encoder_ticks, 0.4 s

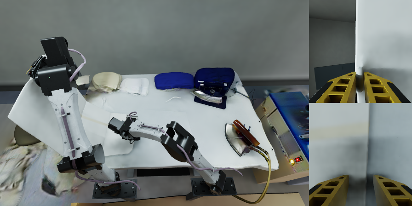R joints 62 135 106 -52 19 63, 278 166 16, 35 -1 -94, -5 -100 -1, 34. L joints 15 96 133 -72 -50 55, 308 455 480, 31 88 -37, 0 -38 -92, 8. Camera -100 45 887, 56 -1 -83, -2 -100 -1
2748,3582,3259,1456,2262,2767,34,2218,3138,3563,1226,1484,2670,8

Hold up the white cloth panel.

2746,3583,3247,1450,2255,2767,25,2218,3138,3563,1226,1484,2670,0
